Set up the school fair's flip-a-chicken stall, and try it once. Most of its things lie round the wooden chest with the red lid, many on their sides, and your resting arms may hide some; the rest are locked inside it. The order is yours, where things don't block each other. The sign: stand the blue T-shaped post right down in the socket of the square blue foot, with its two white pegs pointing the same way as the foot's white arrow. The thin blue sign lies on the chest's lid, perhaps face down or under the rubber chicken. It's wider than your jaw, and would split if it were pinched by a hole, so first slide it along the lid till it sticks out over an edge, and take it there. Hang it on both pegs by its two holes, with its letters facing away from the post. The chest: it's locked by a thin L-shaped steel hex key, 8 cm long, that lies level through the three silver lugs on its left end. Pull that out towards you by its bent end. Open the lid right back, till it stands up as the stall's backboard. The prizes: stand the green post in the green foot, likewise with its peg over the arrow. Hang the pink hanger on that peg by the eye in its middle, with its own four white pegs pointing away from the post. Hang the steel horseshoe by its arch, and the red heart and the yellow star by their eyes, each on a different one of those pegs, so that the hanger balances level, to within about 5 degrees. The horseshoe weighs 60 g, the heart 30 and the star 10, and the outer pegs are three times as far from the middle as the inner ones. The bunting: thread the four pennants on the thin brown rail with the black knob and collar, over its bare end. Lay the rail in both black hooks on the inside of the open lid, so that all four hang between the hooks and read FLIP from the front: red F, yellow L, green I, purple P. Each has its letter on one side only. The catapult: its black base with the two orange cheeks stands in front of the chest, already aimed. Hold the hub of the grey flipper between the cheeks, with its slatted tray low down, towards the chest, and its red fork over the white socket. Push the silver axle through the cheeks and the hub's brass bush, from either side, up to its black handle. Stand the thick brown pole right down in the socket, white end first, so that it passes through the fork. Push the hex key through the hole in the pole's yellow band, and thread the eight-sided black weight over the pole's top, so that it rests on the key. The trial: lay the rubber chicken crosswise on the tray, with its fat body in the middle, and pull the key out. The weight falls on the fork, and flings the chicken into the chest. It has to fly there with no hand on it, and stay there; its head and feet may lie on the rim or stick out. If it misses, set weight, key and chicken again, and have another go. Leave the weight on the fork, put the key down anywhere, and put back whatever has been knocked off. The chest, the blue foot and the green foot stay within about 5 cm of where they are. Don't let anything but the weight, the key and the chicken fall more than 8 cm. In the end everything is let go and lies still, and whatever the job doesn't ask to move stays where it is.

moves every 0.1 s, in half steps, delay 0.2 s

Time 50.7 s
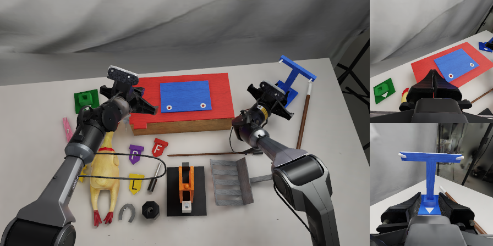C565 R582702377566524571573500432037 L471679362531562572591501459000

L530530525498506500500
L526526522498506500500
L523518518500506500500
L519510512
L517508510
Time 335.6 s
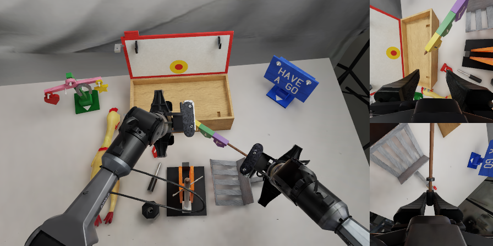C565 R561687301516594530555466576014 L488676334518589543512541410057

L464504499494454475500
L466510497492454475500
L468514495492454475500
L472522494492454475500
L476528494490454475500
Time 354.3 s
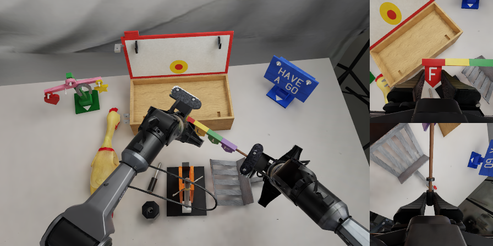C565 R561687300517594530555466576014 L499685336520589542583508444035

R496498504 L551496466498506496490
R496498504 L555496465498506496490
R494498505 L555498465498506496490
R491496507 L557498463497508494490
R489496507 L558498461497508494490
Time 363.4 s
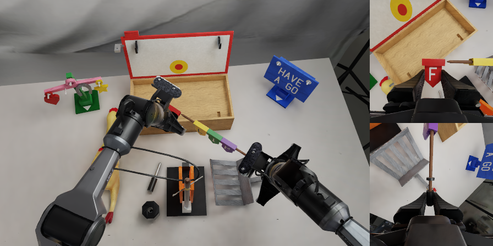C565 R559685302514594532555466576014 L489687345525589538581502441035

R513512493494502495490 L498498504
R513512493495502494490 L502508498
R513512491495502494490 L504510498
R513512491495502494490 L504510498
R513512493495504494490 L504508498
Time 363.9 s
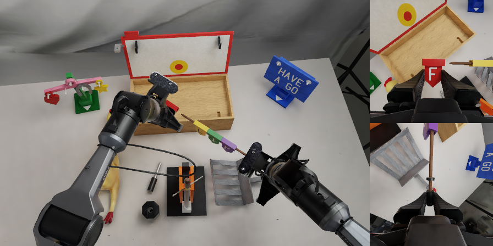C565 R559685302514594532555466576014 L487684346527588539580502441035

R513512493495504494490 L504510498
R513512493494504495490 L502510498
R515512493495504494490 L504510498
R515512493495502494490 L504510498
R513512493495502494490 L504510498
R513512491495502494490 L504510498
R513512491495502494490 L502510498
R513512493495502494490 L502508498
R515512493495504494490 L502508498
R515512493495504494490 L502506498
R513512493495502494490 L502506500
R513512493495502494490 L502506500
R515512493495502494490 L502506498
R515512493495502494490 L502504498
R513512493495502494490 L502504498
R513512491495502494490 L500504498
R513512491495502494490 L502504498
R513512493495502494490 L502504498
R515512493495504494490 L502504498
R515512493495504494490 L506504497
R515512493495502494490 L511504493
R513512493495502494490 L513504491
R513512493495502494490 L509504493
R513512493495502494490 L506504495
R515512493495502494490 L502504496
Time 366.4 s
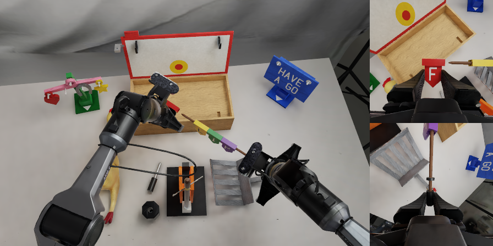C565 R559685302514594532556466576014 L488685346527588538580501440035

R515512493495502494490 L502504496
R513512493494502495490 L502504496
R511512491494502495490 L502504496
R511512493495502494490 L502504496
R513512493495502494490 L502504496
R513512493494502495490 L502504496
R513512493494502495490
R513512493495502494490
R513512493495502494490
R511512493494502495490 L500496502
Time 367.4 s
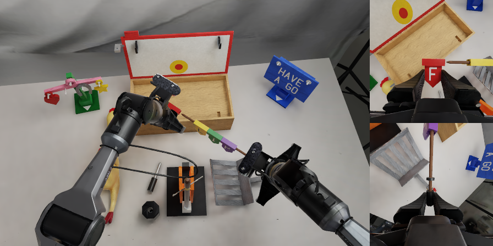C565 R559685302514594532556466576014 L489686345527589537580500441035

R511512493494502495490 L498496502
R513512493495502494490
R513512493495502494490
R513512491495502494490
R511512491494502495490
R511512493494502495490 L498502502496500502490
R513512493495502494490 L498506500492500503490
R513512493495502494490 L498506500488500503490
R511512493494502495490 L496512500488498503490
R511512491494502495490 L494512499490498503490
R513512493495502494490 L496510500494498501490
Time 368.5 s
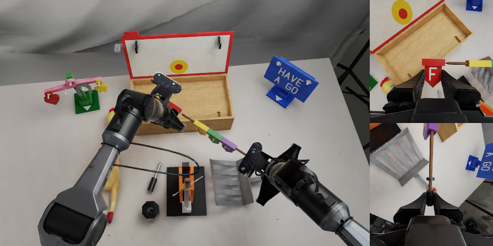C565 R559685302514594532556466576014 L489685345527590535580499441035

R513512493495502494490 L496508500
R511512493494502495490 L498506500
R511512493494502495490 L498506500
R513512493495502494490 L496506500
R513512493495502494490 L496506500
R511512491494502495490 L496506500
R511512493494502495490 L496506500
R513512493495502494490 L496506500
R513512493495502494490 L498506500
R511512493494502495490 L498506500
R511512493494502495490
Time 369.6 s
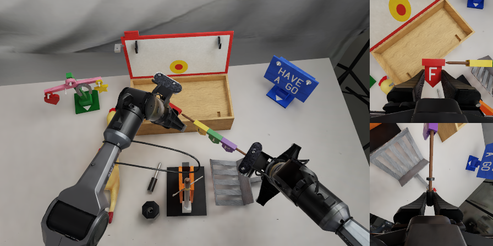C565 R559685302514594532556466576014 L489686345526591533581498441035

R513512493495502494490
R513512493495502494490
R511512491494502495490 L508500495
R511512493494502495490 L517498487
R513512493495502494490 L523498484
R513512491495502494490 L528498480
R511512493494502495490 L530496479
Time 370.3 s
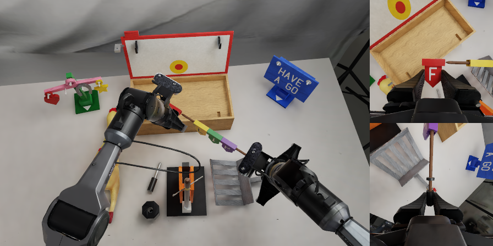C565 R559685302514594532556466576014 L490687344525591532581498442035

R511512493494502495490 L528494478
R511512493494502495490 L530496479
R511512493494502495490 L530496480
R511512493494502495490 L521496488
R511512493494502495490 L517494489
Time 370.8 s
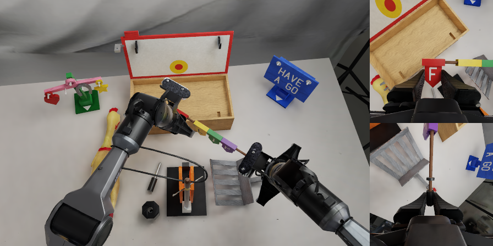C565 R559685301514594532555466576014 L495687340525592531581498442035

R511512493494502495490 L517494489
R511510493494502495490 L519494488
R511510493494502495490 L517494489
R508508495496502496490 L515494491
R508508495496502496490 L515494491
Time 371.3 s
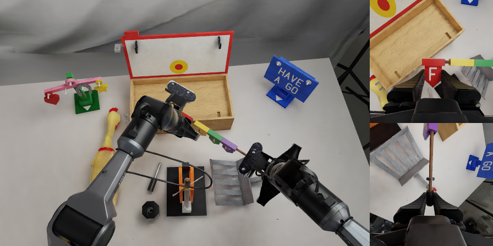C565 R559685301515594532555466576014 L498687338525592531581498442035

R506508495496502496490 L517494489
R506508495496502496490 L515492491
R506508495 L510492495
R506508495496502496490 L506492497
R506508495 L504492498
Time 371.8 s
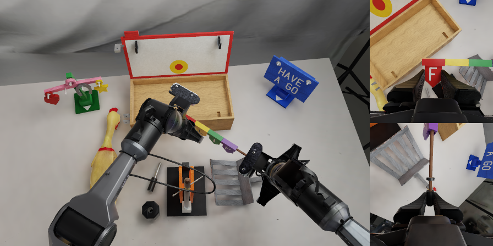C565 R559686301515594532555466576014 L500687337525592531581498442035

R506508495 L504492498
R506506497 L506492499
R506506497 L506492499
R504506496 L506490499
R504506496 L506490499
R506506497 L506490499
R506506497 L504492498
R504506496 L504490498
R504504498 L504492498
R504504498 L504490498
R504504498 L504490498
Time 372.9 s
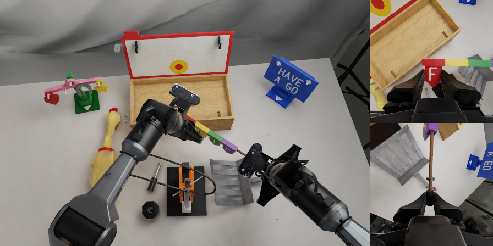C565 R559686301515594532555466576014 L500688337525592531581498442035

R504504498 L504490498
R504504498 L513488493504502498508
R504504498 L519486488
R504504498 L525486484
R504502498 L530486480
R504502498 L534486479
R504502498 L532488479
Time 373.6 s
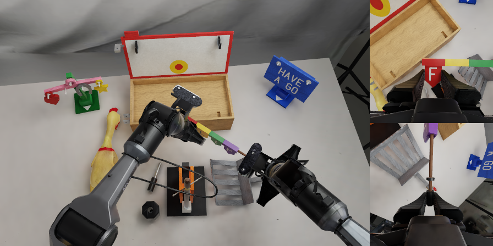C565 R559686301516594531555466576015 L502688335524592532581499442036

L523488484
L519488488
L519488488
L521488488
L523488486
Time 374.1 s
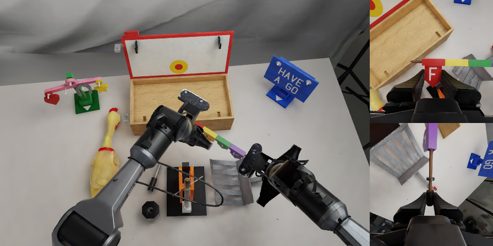C565 R560687301516594531555466576014 L506688332524592532581499442036

L523488486
L521488486
L517488489
L513488493
L508488495
